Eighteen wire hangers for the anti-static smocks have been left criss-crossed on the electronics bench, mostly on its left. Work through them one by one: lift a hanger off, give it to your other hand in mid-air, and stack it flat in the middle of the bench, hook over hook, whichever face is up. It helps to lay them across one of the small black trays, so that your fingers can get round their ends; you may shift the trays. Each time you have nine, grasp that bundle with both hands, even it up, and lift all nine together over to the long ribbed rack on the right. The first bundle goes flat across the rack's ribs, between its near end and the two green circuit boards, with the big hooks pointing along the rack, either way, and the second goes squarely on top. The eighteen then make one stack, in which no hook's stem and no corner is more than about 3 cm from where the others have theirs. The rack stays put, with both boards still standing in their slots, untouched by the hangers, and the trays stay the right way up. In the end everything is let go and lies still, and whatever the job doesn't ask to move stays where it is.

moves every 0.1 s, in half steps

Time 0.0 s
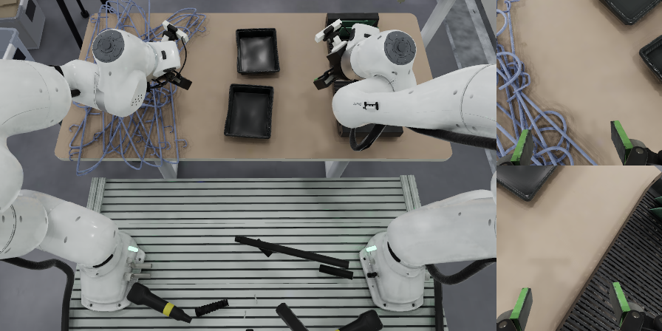C564 R561709423480583551579482559081e609602297 L450712424520586547583510445082e402602299

L482462499498494500500
L462424498496486498500
L450396495496482500500
L453404490496482500500
L458414496496482500500
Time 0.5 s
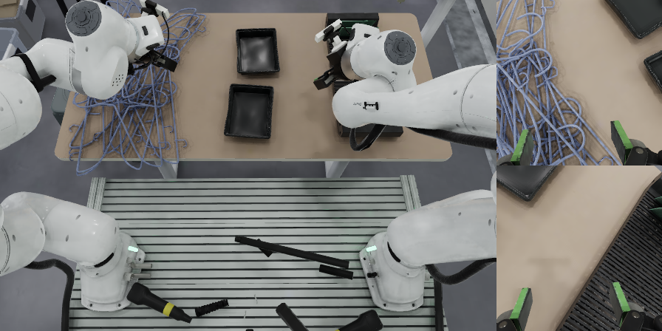C564 R561709423480583551579482559081e609602297 L440693423515587547590508457082e398603285

L454410496496482498500
L454406496496482498500
L454408494496482498500
L456408496494482498500
L454408496494482500500
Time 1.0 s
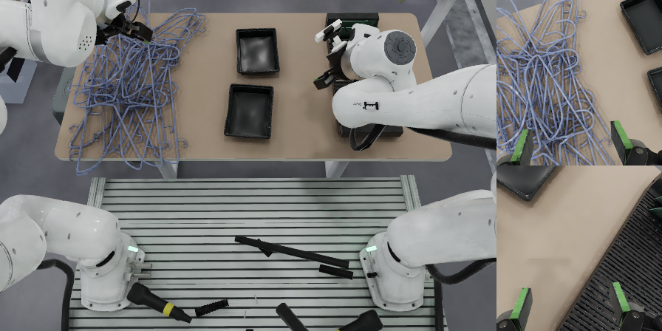C564 R561709423480583551579482559081e609602297 L428669422509588546596505472082e397606276

L454408496496482500500
L454408496496482498500
L456408494496482498500
L456408494496482498500
L456408496496482498500
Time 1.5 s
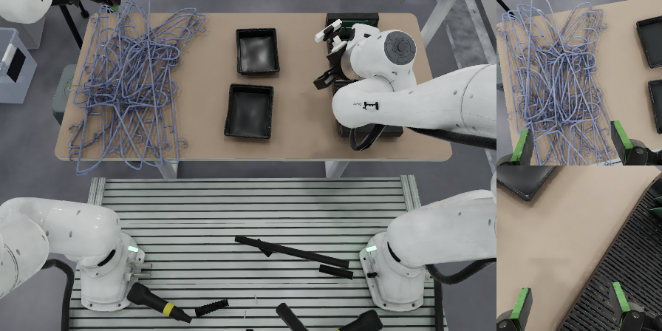C564 R561709423480583551579482559081e609602297 L416645421503590544599502488082e399606274

L456410498496482496500
L454408500496484496500
L456408498496484498500
L474446499498490500500
L494484500
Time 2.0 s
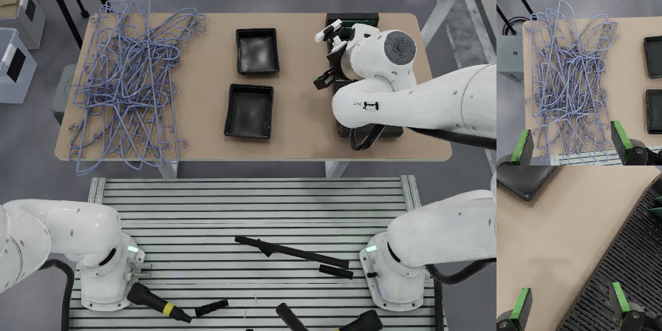C564 R561709423480583551579482559081e609602297 L407625421500591542600500501082e400605279

L504510502
hold
L500496498
hold
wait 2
R494500500496516498495 L506522498496500500492
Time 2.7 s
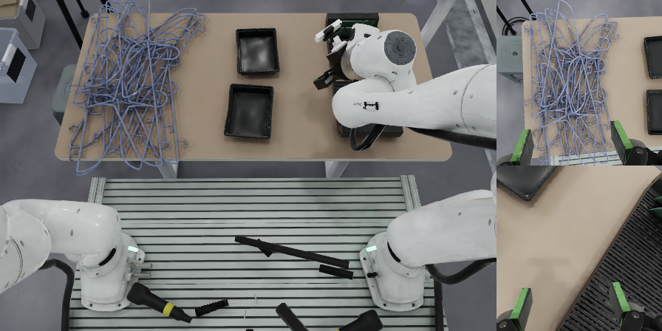C564 R561709423481584551580483558081e608602296 L407627421500591542600500501081e400605279

R490498499492530498495 L512546497494498500492
R486496501492536494490 L518560499492496498485
R488494501492536496495 L516556501494496500492
R492496500492538496490 L516554497492498500485
R490496499490538499495 L516556499494498500492
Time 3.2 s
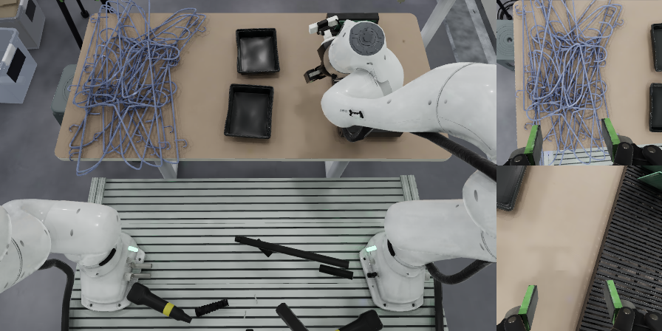C564 R558709422498588547594486530069e600603295 L411641419498594535600501503063e401605279

R490496501492536498490 L514556501494496498484
R488496503492536498494 L514556501494496498489
R488498503490536501490 L518556499492498498484
R488498503490536501495 L518556499492498498490
R486496501490536503490 L516554499492496498483
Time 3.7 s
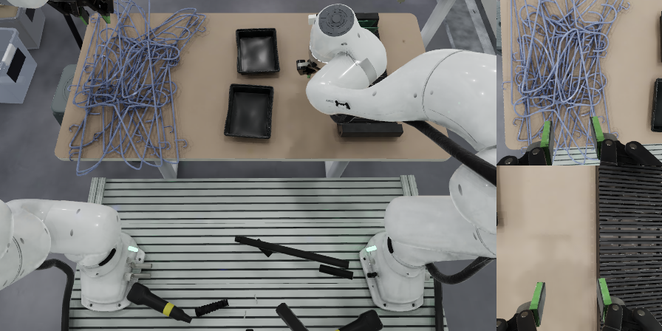C564 R556708422512592538599488499055e596603299 L414655419498596528600500506041e401604281

R486498501492536502495 L516554501492496498492
R486496501492536502490 L518556501494498498484
R488498503492536502495 L518556501494498498492
R486498501492534504490 L516556499494496498489
R488496501492534504495 L516556499492496500500
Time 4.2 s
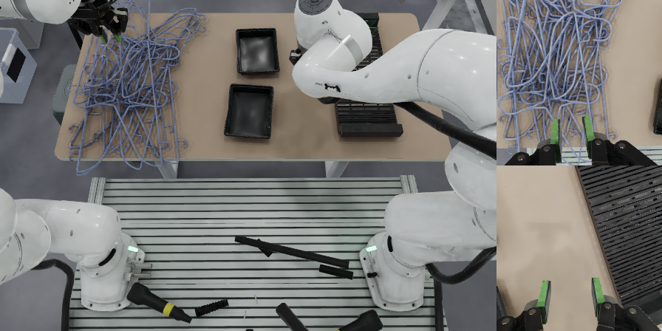C564 R552708421519595526594490467042e596604308 L418670418498598521600500509022e402603284

R488496499492536504490 L516556499492498498500
R486496501492536506495 L516556499492498498500
R484498501492536506491 L516554499494496498500
R486498499494536506495 L518556501494496498500
R484496499494536506491 L518556501492496498500
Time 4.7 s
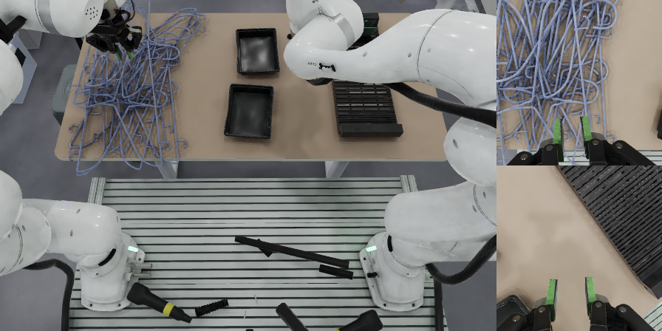C564 R549707421520597514578493438029e598605316 L422684417498599514599500512019e403603290

R486496499494536508495 L516556499492496498500
R486498499494536508491 L518556499492498498500
R486498501496534508495 L518556499494498498500
R486498499496534508500 L516556501494496498500
R486496499497536510500 L516556501494496498500
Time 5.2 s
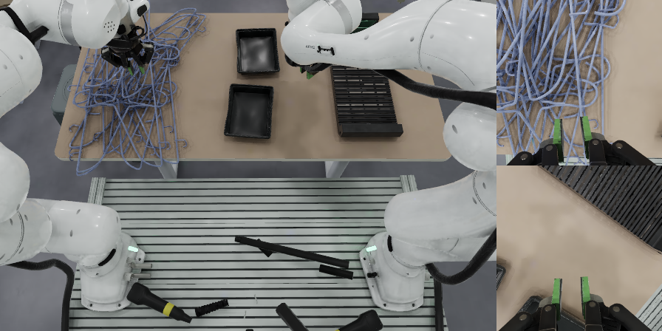C564 R546707421515599504554495416019e599606321 L426699416498600507599501515019e404602297

R486496499497536510500 L518556499492496496500
R486496499498532508500 L516550499492496496500
R490500499498520504500 L510532501
R492500500500516504500 L508526502
R494498500500518506500 L508524500498498500500
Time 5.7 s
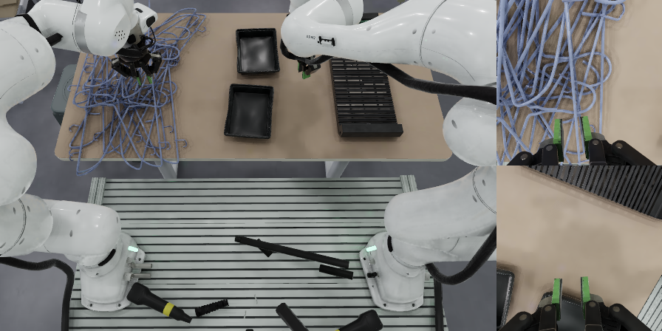C564 R544706421509600500534497406019e599606323 L428708415499600502599500517019e405602303

R492498500500516506500 L510530499
R494498498500512504500 L508522504498500498500
R496498500500510502500 L504516502
R498498500500506500500 L502510500
R494498498500518504500 L502504502
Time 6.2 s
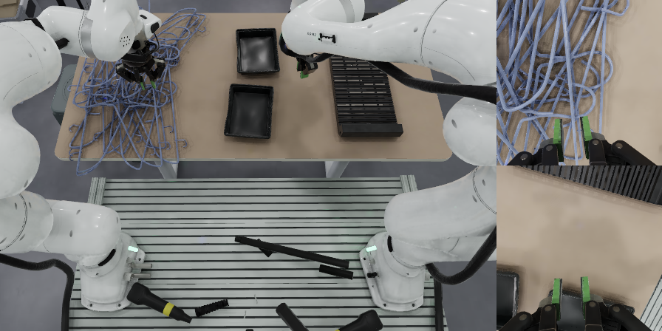C564 R542706421507600499523498403019e599606323 L429713415500600501598500517019e406602306

R488498499500532508500
R486496501503536510500
R486496499504534508500
R490498497502520506500
R496500498
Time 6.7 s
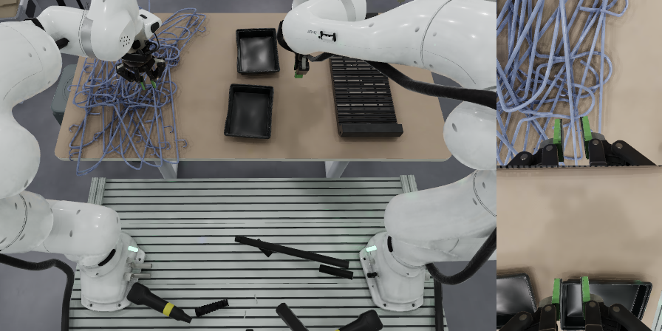C564 R540706420500600500498500400019e599606321 L430713415500600501598500517019e406602306

hold
hold
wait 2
R482498507 L500524500498498500500
R467494512 L500546500
R453494518 L500558500
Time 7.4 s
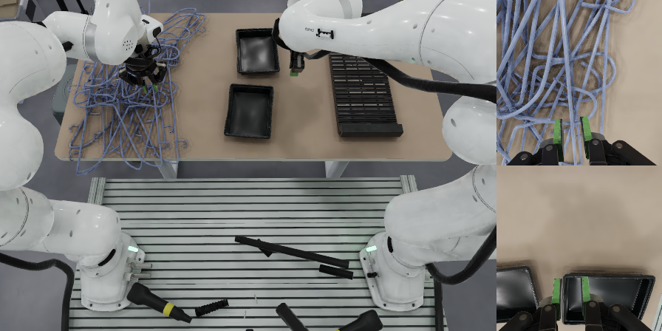C564 R535705422499600500499500400019e599607325 L430719415500600499598500518019e406602309

R453492520 L500550500
R451492521 L498534498
R453492520 L500530500
R453492520 L500522500
R451492521 L500516500
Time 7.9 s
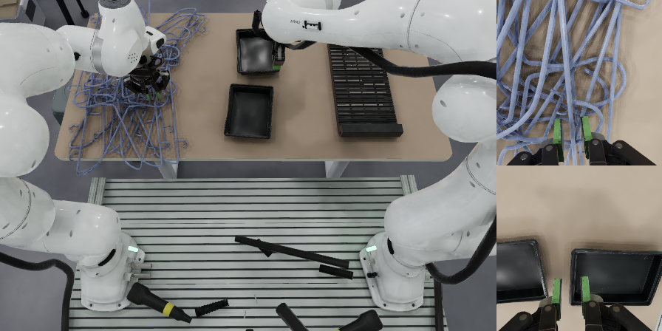C564 R522703427499600500499500400019e598611336 L430727415501600499598500518019e407603314

R451490521 L500508500
R453490520
R453490520 L500500500500500502480
R453492520 L500500500500500502480
R451492522 L500500500500500502483
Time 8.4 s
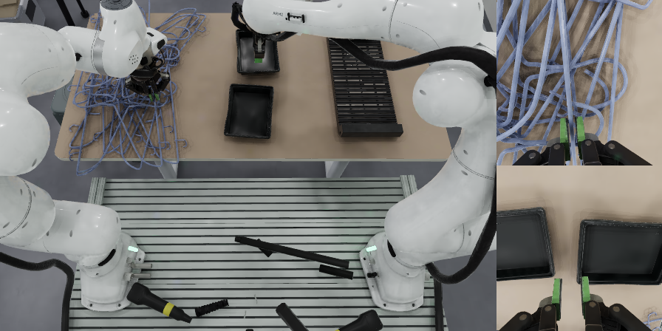C564 R509701432499600500499500400019e593618346 L430728415500600500598500518006e407603314

R453490522 L500500498500500500493
R453490522 L498500498
R453490520
R473494513 L500480498
R492498506 L500458500
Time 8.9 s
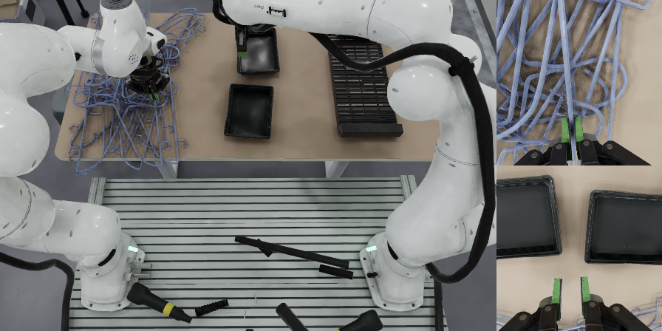C564 R499700436500600499499499400019e586625353 L430726415500600500598500518004e407603314

R506498502 L504436508500488498496
R504498500 L511432513498476498496
L525454523498468498496
L537472526498464496496
L546490530498464496496
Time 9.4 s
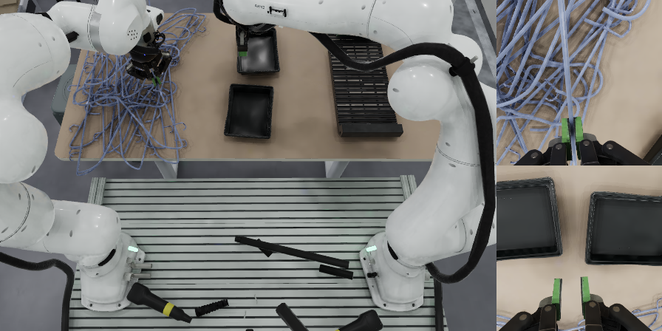C564 R499700436500600500499500400019e586625352 L435714420502600499590498543004e407603313

L544494530498464496496
L543492528500462496496
L543494526500462496496
L539494526500462496496
L539494526500462496496
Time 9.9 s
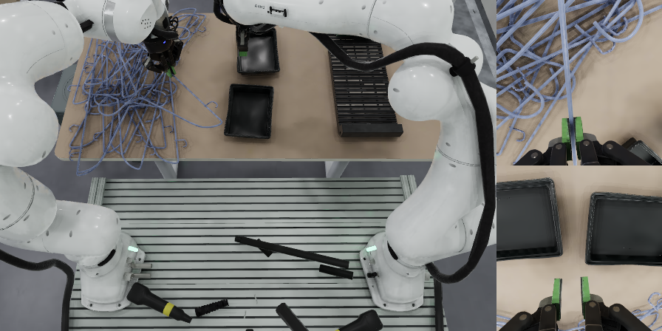C564 R499700436500600500498500400019e586625352 L446712427506600500570496572004e409604320

L539494524500464496496
L539494522502464496496
L537494522502462496496
L535494520502462496496
L535494518502462496496
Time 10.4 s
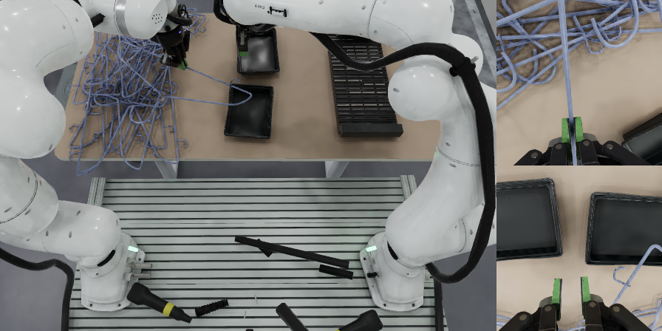C564 R499700436500600500498500400019e586625352 L455711432509600504540493591004e410605324

L537494518502462496496
L533496514502466498496
L527496513502472498496
L520496509502478500496
L516498507502482500496
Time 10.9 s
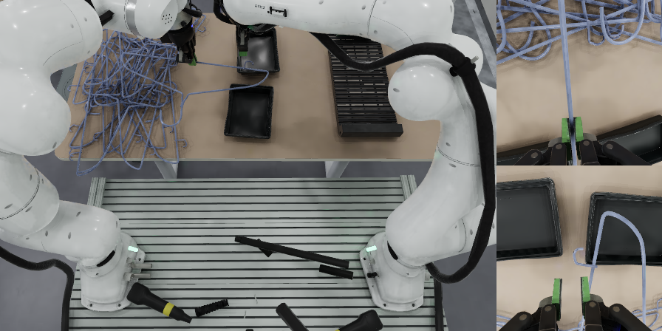C564 R499700436500600500498500400019e586625352 L462710435509599507514491599004e411606326

L516498507502484500496
L516498507502486498496
L514496505502486498496
L514496505500486500496
L510498503500492500496
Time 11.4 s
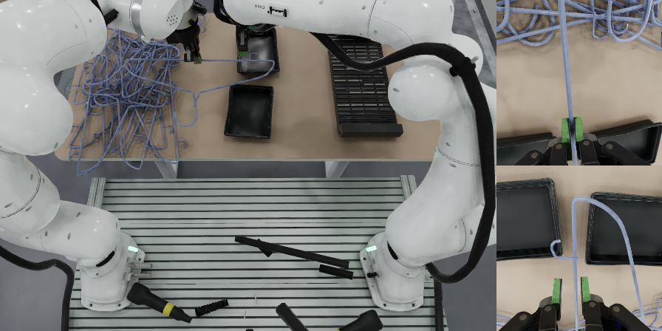C564 R499700436500600500498500400019e586625352 L465709436509599509502490600004e412606326

L506500504
hold
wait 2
R496520498
R492538496
R492546496
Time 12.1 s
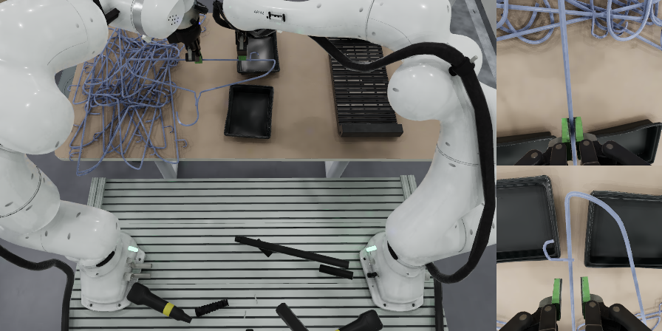C564 R499705435500600499498499400019e586626353 L466709436509599509501490600004e412606327

R496540500
R500526502
R498520502
R498510502
R498504500
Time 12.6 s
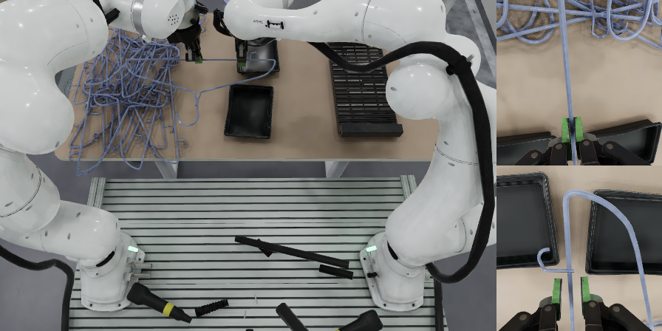C564 R498710435500600500498500400019e586626354 L466709436509599509501490600004e412606327

hold
hold
R500502502502500498480
R500502502502500498480
R498500500500500500482
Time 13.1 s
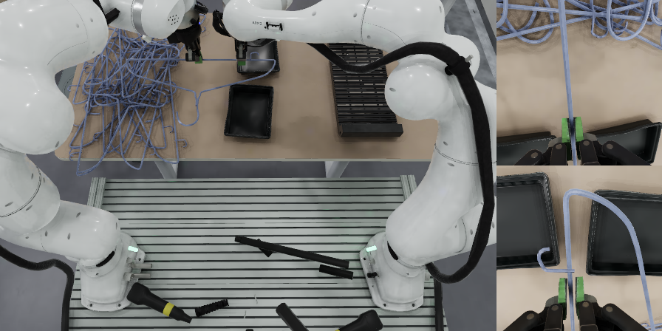C564 R498710435501600500498500400006e585626353 L466709436509599509501490600004e412606327

R500500500500500500491
R500500500500500500495 L500500500500498500516
R500500500500500500495 L498500500500498500516
R500500500500500500495 L492470498500510500515
L484440497500522502506
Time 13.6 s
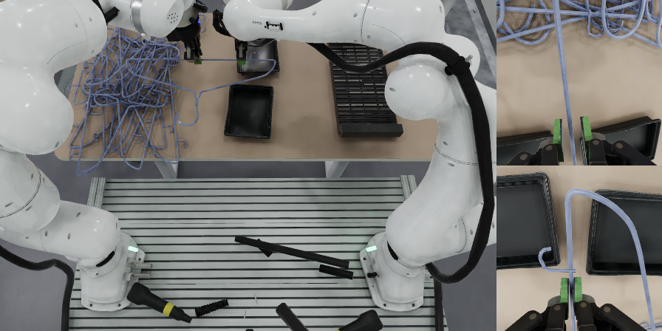C564 R498710435500600500498500400004e586626353 L465706436509599510506490599020e412606327

L486446493498514502500
L478476497498520502500
L472502505498534500500
R524502491 L461496512498538500500
R547504484 L460492510498538502500
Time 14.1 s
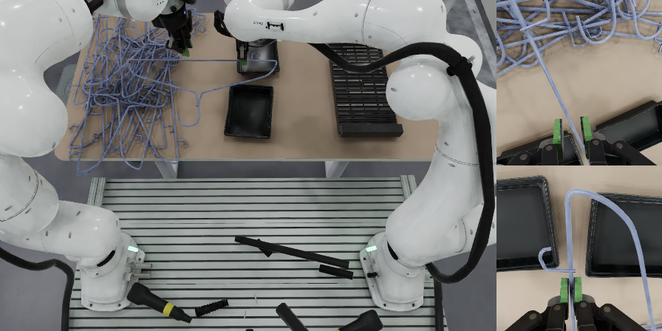C564 R501711434501600500498500400004e587625352 L458700437510599506533491594020e410606325

R563504477 L464498508498538502500
R557506475 L462502510498538502500
R553508475 L461502512498536502500
R555508477 L462500510498536502500
R557506477 L462504510498538504500
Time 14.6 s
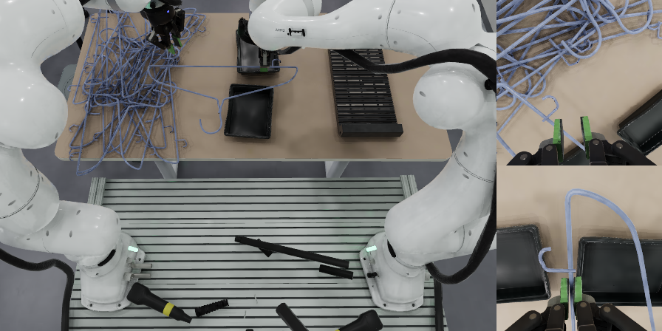C564 R516712429501600500498500400004e594615342 L448701440509600501563493577020e409606327

R553508475 L460504510498538504500
R551518475 L462506510500538502500
R551524477 L460508510500538502500
R547532480 L460508510500538504500
R545534482502500502495 L462510510500538504500
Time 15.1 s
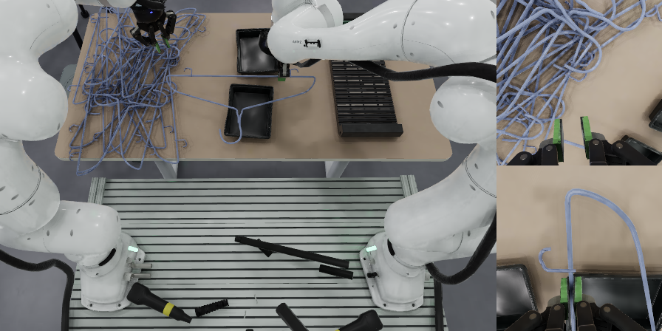C564 R529717424500600500498500400004e598610334 L439703443507600499587495549020e408607330

R541540484 L463508512500538502500
R541544484 L460508510500536502500
R521526489 L460508510500538504500
R504506496 L462508510500538504500
R496494498 L460508510500538502500
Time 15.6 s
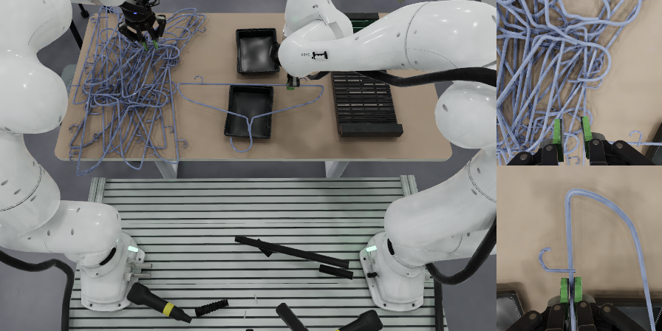C564 R536723422500600501498501400004e599609331 L429705446504600498599496516020e407608332

L460508510500538502500
L460508510502536502500
L462508510502538502500
L461508512502538502500
L460510510502538504500
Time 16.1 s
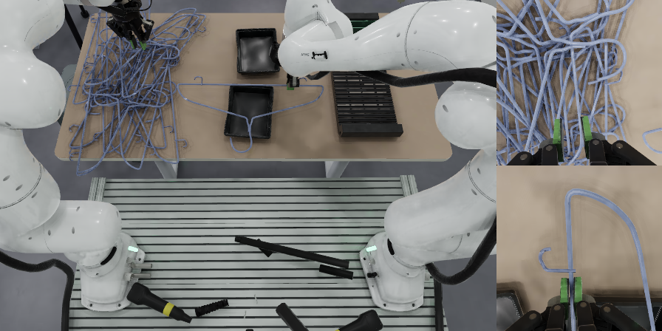C564 R536723421500600501498501400004e599609330 L419707448502600498598498480020e405609334

L465508512502534502500
L470508508502530502500
L474506507502524500500
L480504505502518502500
L484504503500514502500
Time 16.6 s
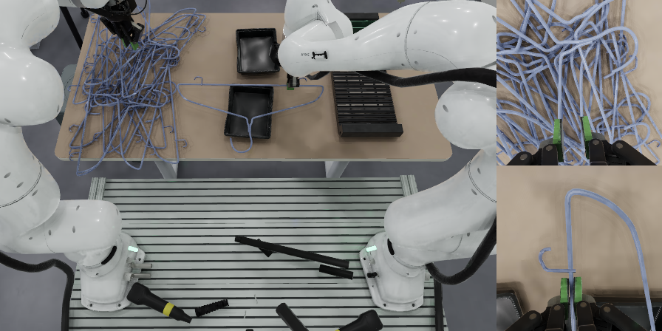C564 R536723421500600501498501400004e599609330 L413709450501600499591499458020e404609335

L484504503500512502500
L484504505500512500500
L484502505502512500500
L486504505502510500500
L492504502
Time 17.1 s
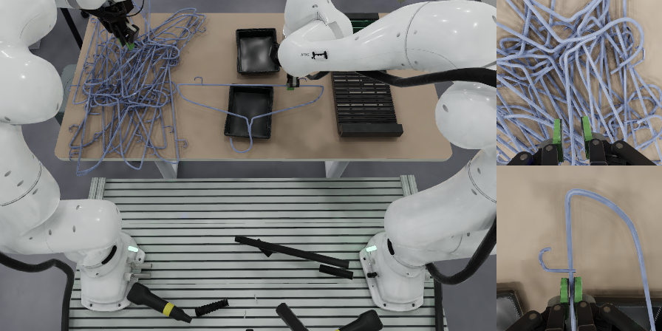C564 R536723421500600501498501400004e599609331 L410710451500600500586500449020e403609336

L496502500
hold
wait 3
R510512497500498502495 L500520498
R520524495498496502495 L500542498
R518530493 L500554500
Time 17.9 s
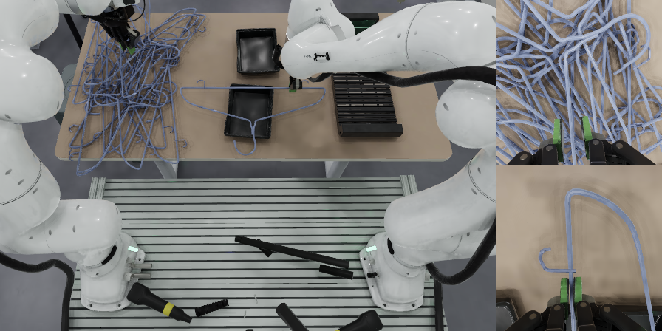C564 R538726421499600500500500400004e599609331 L409715451501600500586499449020e403610337

R508522496 L498548502
R500516498 L498532502
R502514500 L498526500
R502510502 L500522502
L500518500
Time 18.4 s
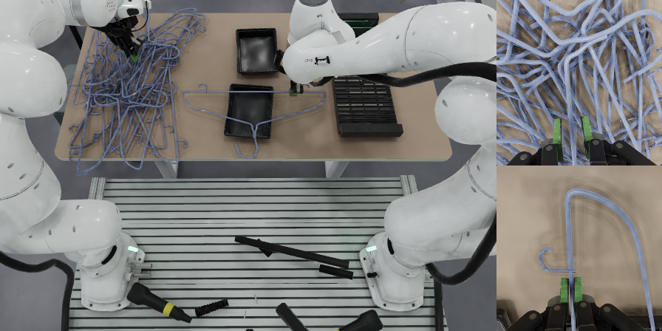C564 R538730420499600500500500400004e600609332 L409723451501600500586499449020e403611340

R500500500502500498515 L498510500
R500500500502500498515 L498502500
R500500500502500500515 L498500500500498502480
R502500502500500500507 L500500500500500502480
R502478500 L500500500500500500483
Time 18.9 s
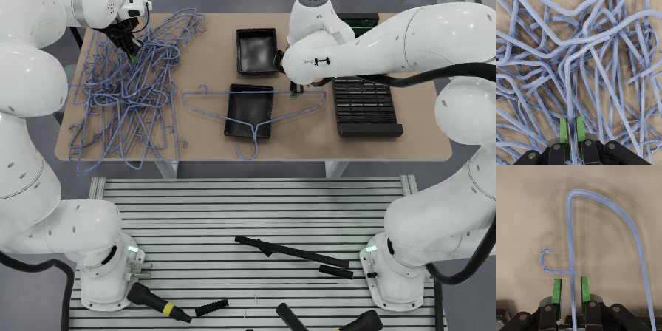C564 R539730421499600500500500400019e599609332 L409724451500600500586500449006e403611340

R500454498 L498500500500500500493
R482436503
R466440508
R470466510
R471476515 L500480500
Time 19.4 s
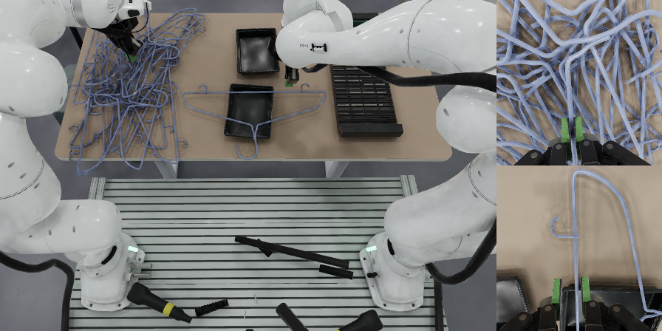C564 R534717422499600500500500400020e598608330 L409723452500600500586500449004e403611339

R463480518 L500460500
R447472521 L505440486500514498496
R449472521 L511440471500526498496
R453474522 L520464457500532496496
R451474522 L528484451500534496496
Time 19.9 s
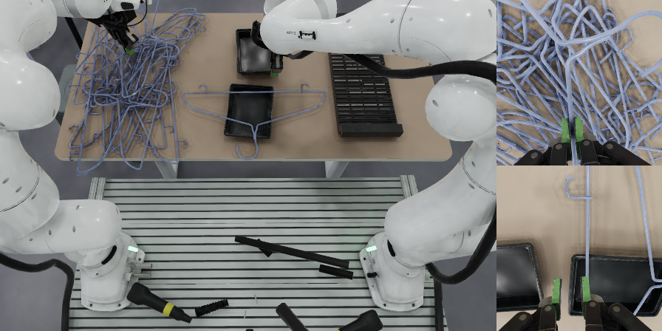C564 R521710427499600500500500400020e596612337 L412712446501600500575499434004e404607331

R451472521 L533498448500536496496
R451472521 L534496452502536496496
R453474522 L534494452500536496496
R453474524 L534494454500536496496
R451474522500502496500 L536494456500536496496
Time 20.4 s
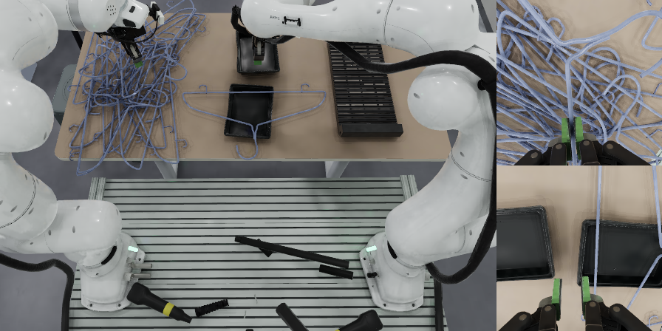C564 R509703432499600500500500400020e591618344 L421711434504600499548497412004e405604321

R451472522 L538494456500536494496
R451472522 L538494458500536494496
R453472524 L538494462500538496496
R473484515 L540494464498538496496
R490496506 L540494464498536496496
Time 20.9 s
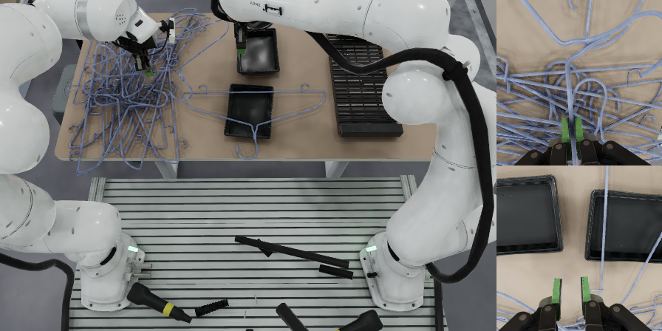C564 R498697436500600500500500400020e584625351 L431710424506600496514495401004e406603314

R504502504 L540494466498536496496
R504500502 L542494466498536496496
L543494470498534496496
L535496478498528498496
L529496483498522498496
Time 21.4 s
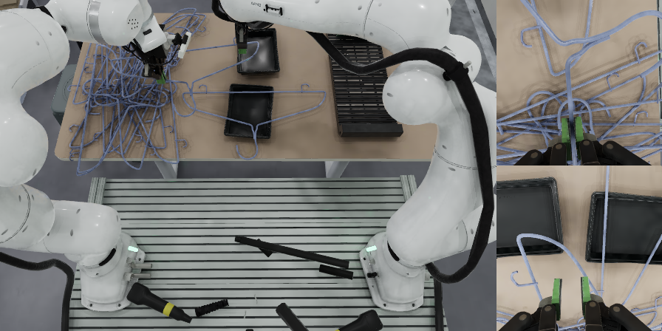C564 R499697436501600500500500400020e584625351 L441709416507599492484493402004e407602311

L515496489500512498496
L512496493500508498496
L514498491500510500496
L517498489498510500496
L516498491500508500496
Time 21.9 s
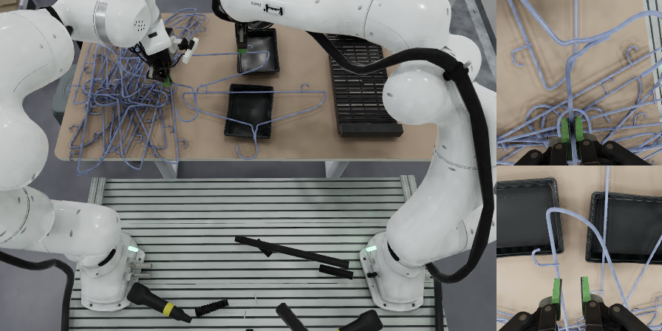C564 R499697436501600500500500400020e584625351 L445708414506599491475492404004e408602310

L510496494500508498496
L514498493500508498496
L514498491498508498496
L508498494
L504498498
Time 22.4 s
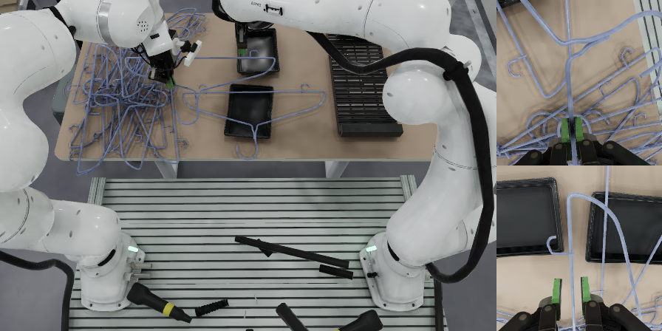C564 R499698436501600500500500400020e584625351 L447708412506599490469492405004e408602310

hold
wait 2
R498520500
R496542500
R496550500
R500538502
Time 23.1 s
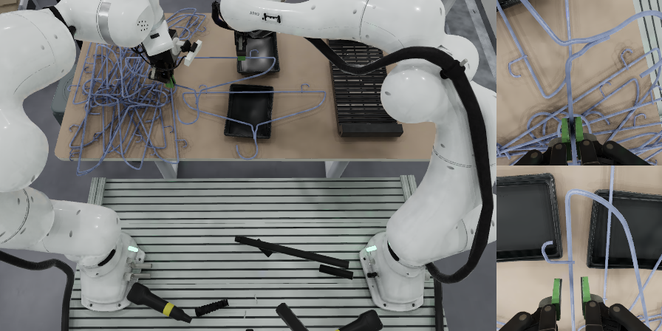C564 R498705436500600500500500400020e584626352 L448708412507599489469492405004e408602310

R502522500
R502518500
R500510500
hold
hold
